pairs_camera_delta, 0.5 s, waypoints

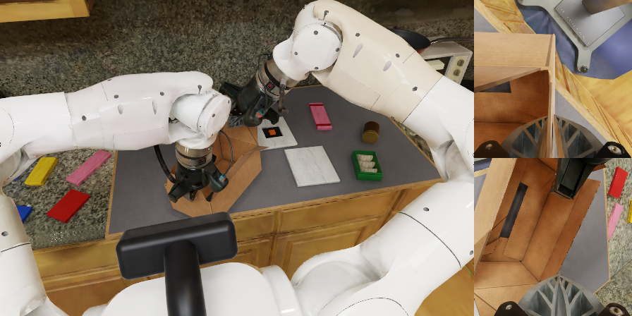R -13 -83 721, -51 44 74, -84 -44 -32, 0. L -111 96 732, -15 66 74, -51 59 -63, 3. Camera 735, 0 -72 -69

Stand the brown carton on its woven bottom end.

R: position x=-20 y=+15 z=-16 rotation rx=+11.3 ry=-3.8 rz=-13.4 | L: position x=-60 y=-7 z=+21 rotation rx=+5.2 ry=+10.1 rz=+17.6 grip=-3
